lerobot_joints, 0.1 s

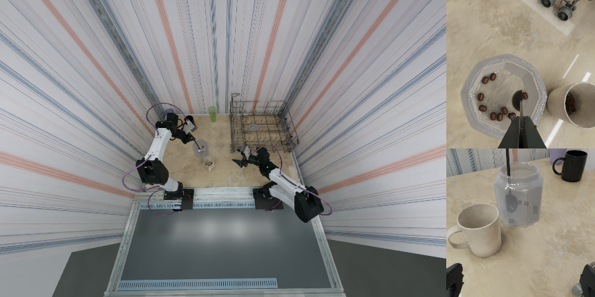R joints 26 53 18 15 -37 -12, 220 -87 178, 42 86 -28, 90 -44 -1, 80. L joints -2 88 83 -67 34 42, 322 197 227, 23 -56 -80, -78 -59 19, 3. Camera -167 -2 954, 49 0 -87, -1 -100 -1
{"right_j1.pos": 26.3, "right_j2.pos": 52.8, "right_j3.pos": 18.3, "right_j4.pos": 14.6, "right_j5.pos": -36.5, "right_j6.pos": -11.5, "right_grip.pos": 88, "left_j1.pos": -2.4, "left_j2.pos": 88.2, "left_j3.pos": 82.9, "left_j4.pos": -67.2, "left_j5.pos": 34.1, "left_j6.pos": 41.8, "left_grip.pos": 3}

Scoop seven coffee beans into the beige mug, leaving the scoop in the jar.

{"right_j1.pos": 26.3, "right_j2.pos": 52.8, "right_j3.pos": 18.3, "right_j4.pos": 14.6, "right_j5.pos": -36.5, "right_j6.pos": -11.5, "right_grip.pos": 88, "left_j1.pos": -2.5, "left_j2.pos": 87.9, "left_j3.pos": 81.3, "left_j4.pos": -64.4, "left_j5.pos": 34.0, "left_j6.pos": 41.5, "left_grip.pos": 0}
